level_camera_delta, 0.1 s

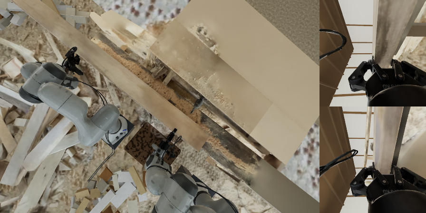R 112 1067 -26, 58 2 81, -1 100 -2, 53. L -681 1068 611, 33 4 94, -1 100 -4, 53. Camera 1094, 0 99 14, 100 0 0

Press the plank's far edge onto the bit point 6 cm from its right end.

R491494506501498499460 L493486505504500499459
